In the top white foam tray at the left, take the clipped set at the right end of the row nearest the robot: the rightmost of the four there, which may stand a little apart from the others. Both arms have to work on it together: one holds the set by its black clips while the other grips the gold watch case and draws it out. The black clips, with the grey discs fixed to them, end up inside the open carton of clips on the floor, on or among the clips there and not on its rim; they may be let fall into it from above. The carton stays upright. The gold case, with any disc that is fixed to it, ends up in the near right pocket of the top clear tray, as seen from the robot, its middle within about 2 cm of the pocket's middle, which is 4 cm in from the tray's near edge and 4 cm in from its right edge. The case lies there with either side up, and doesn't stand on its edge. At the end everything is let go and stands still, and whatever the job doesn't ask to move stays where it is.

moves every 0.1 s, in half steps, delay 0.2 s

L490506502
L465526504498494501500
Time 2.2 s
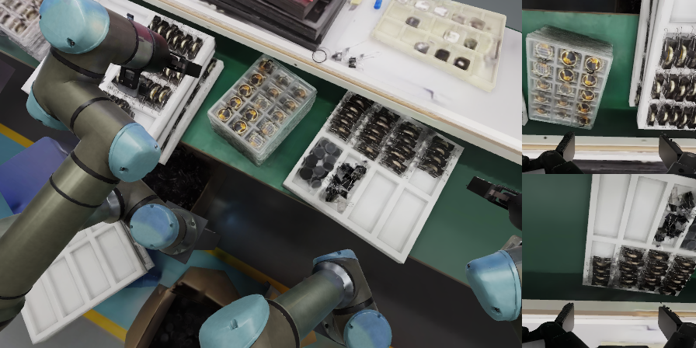C575 R621646279521587544410500543088 L456648356521588544410500543088

L427554507497488503500
L390582503495484504500
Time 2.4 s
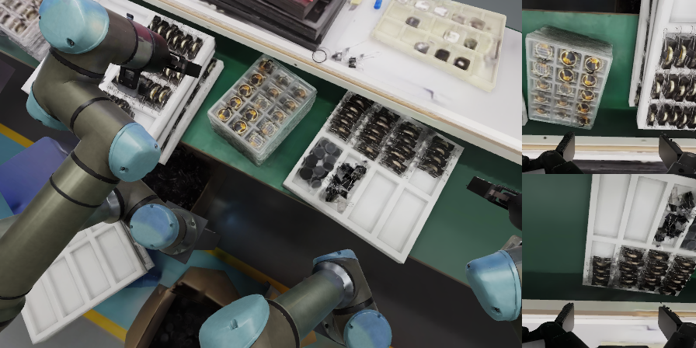C575 R621646279521587544410500543088 L454650357521588544410500543088

L361604494495480504500
L344618480494478502500
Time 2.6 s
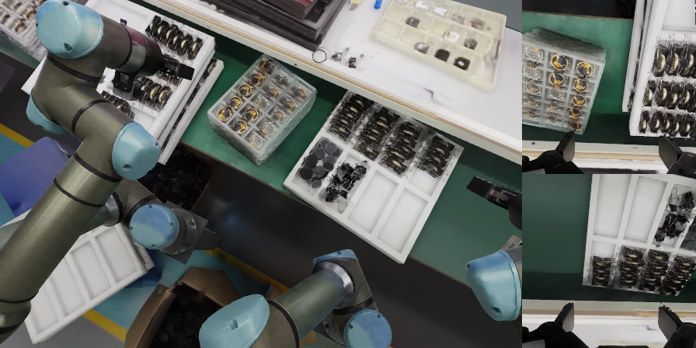C575 R621646279521587544410500543088 L442659357516589543407499537088

L336626461494474502500
L339626445494476501500
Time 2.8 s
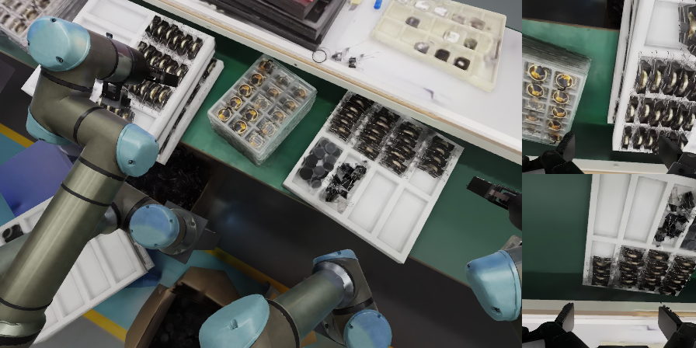C575 R621646279521587544410500543088 L431667356513589543405499532088

L352622428496476500500
L371612422497478499500
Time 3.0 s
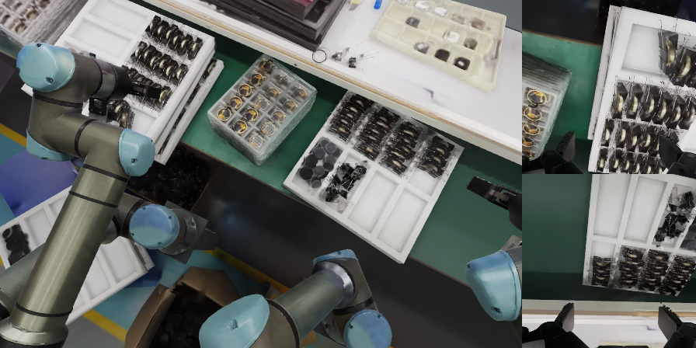C575 R621646279521587544410500543088 L413681350509590542403499522088

L398596424497480499500
L427574436497484499500
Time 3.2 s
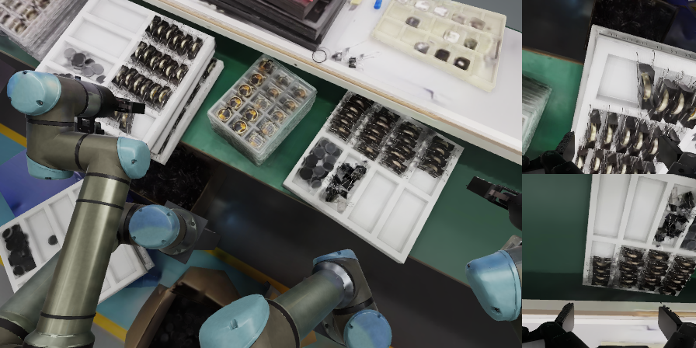C575 R621646279521587544410500543088 L404689345507591542401500517088

L458546457500490500500
L481522480
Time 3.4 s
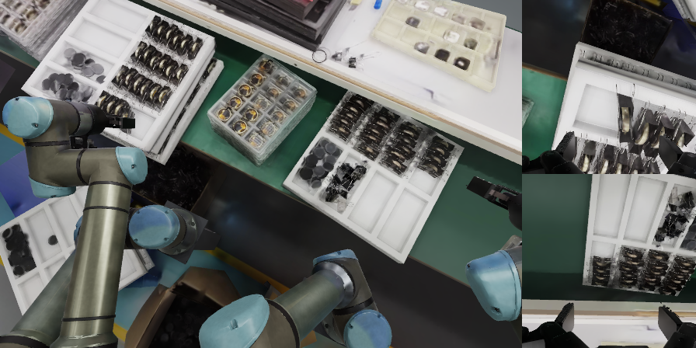C575 R621646279521587544410500543088 L396697338505591541401500512088

L496506495
hold
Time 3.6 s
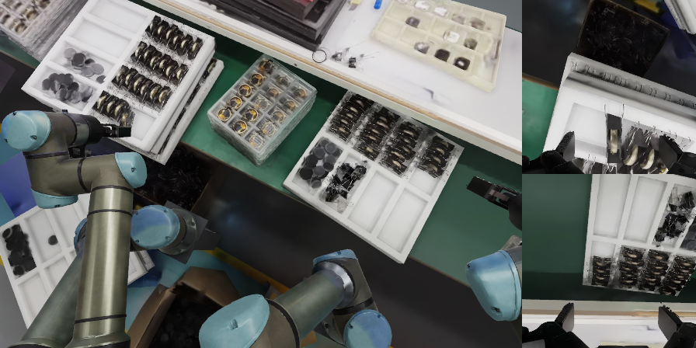C575 R621646279521587544410500543088 L394699336504591542400500510088

hold
hold
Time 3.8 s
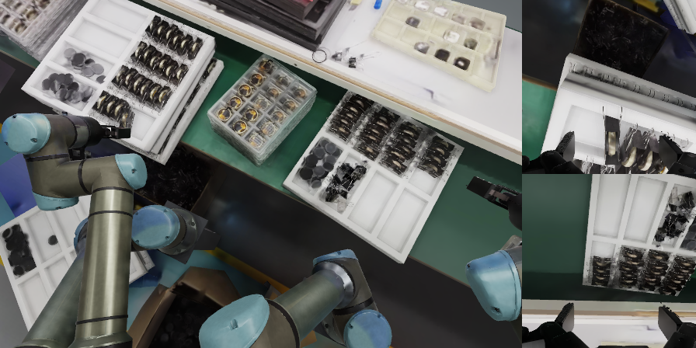C575 R621646279521587544410500543088 L394699336504591542400500510088

L501504502497500499460
L502508504497500499460
L502510506499500498460
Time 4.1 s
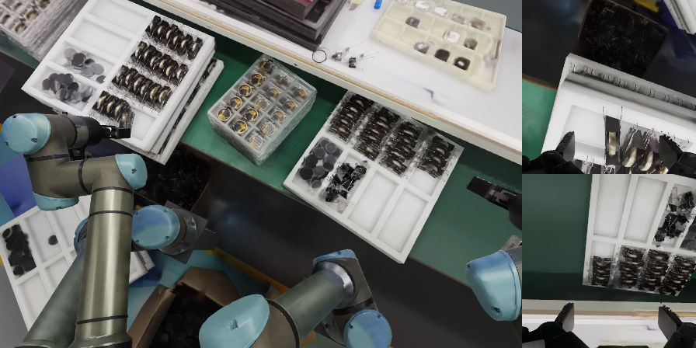C575 R621646279521587544410500543088 L394699336504591542400500510087

L503508507500498500466
L505512507500498500482
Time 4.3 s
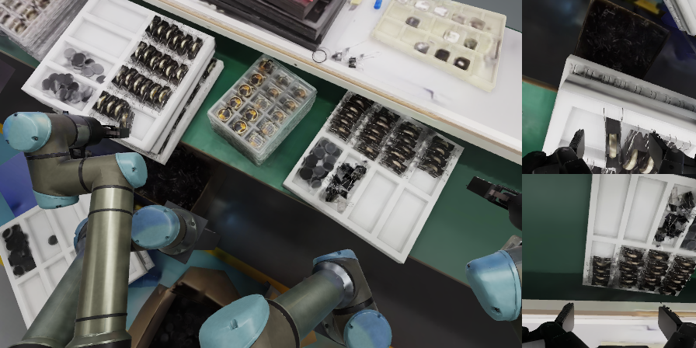C575 R621646279521587544410500543088 L394700336504591541400500510055

L503512507498498501491
L503512507
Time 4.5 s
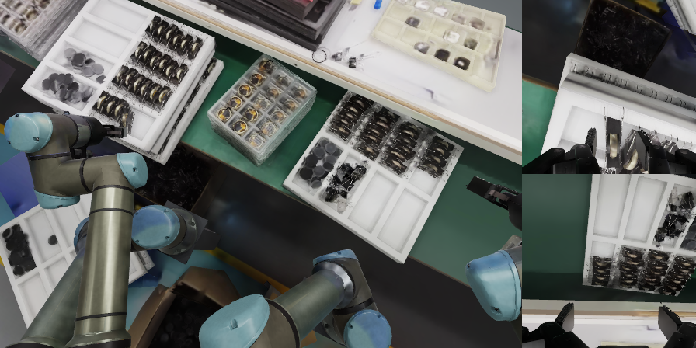C575 R621646279521587544410500543088 L395701337504591541400500509037

L503512507
L501516508
